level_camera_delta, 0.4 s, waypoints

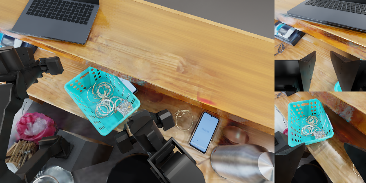R 3 561 102, -32 73 60, 89 1 46, 86. L -372 558 333, -10 61 79, 99 -2 14, 31. Camera 779, 0 94 35, 100 0 0

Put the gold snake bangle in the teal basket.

R605609532479531492500 L500500500500500500501
